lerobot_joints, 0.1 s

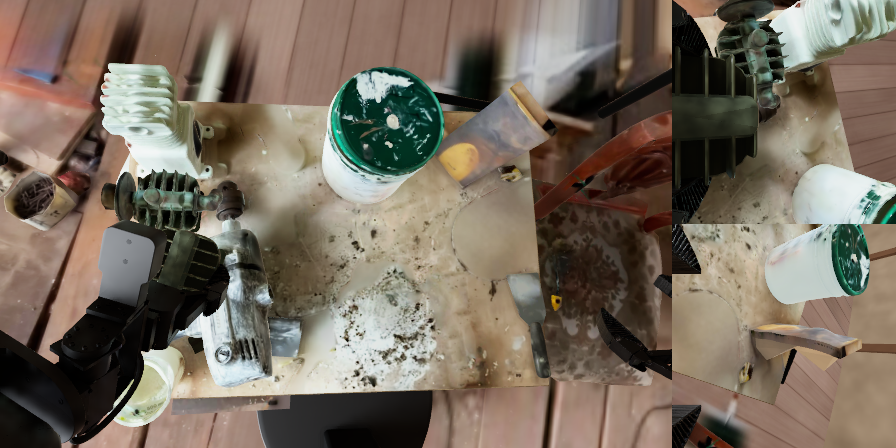R joints -98 -138 121 -153 -59 27 8, 292 -309 255, 71 34 -61, 43 -90 0, 105. L joints -24 116 -47 -141 104 20 17, 341 337 230, 51 -17 -84, -30 -95 1, 88. Camera 288 199 859, 17 -12 -98, -1 -99 12
{"right_j1.pos": -98.2, "right_j2.pos": -137.9, "right_j3.pos": 120.6, "right_j4.pos": -153.1, "right_j5.pos": -58.9, "right_j6.pos": 26.8, "right_j7.pos": 7.6, "right_grip.pos": 100, "left_j1.pos": -23.9, "left_j2.pos": 115.5, "left_j3.pos": -47.3, "left_j4.pos": -140.6, "left_j5.pos": 104.1, "left_j6.pos": 20.2, "left_j7.pos": 17.2, "left_grip.pos": 84}

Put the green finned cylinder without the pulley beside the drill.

{"right_j1.pos": -98.2, "right_j2.pos": -137.9, "right_j3.pos": 120.6, "right_j4.pos": -153.1, "right_j5.pos": -58.9, "right_j6.pos": 26.8, "right_j7.pos": 7.6, "right_grip.pos": 100, "left_j1.pos": -24.0, "left_j2.pos": 116.7, "left_j3.pos": -53.1, "left_j4.pos": -137.2, "left_j5.pos": 101.4, "left_j6.pos": 16.4, "left_j7.pos": 14.9, "left_grip.pos": 45}
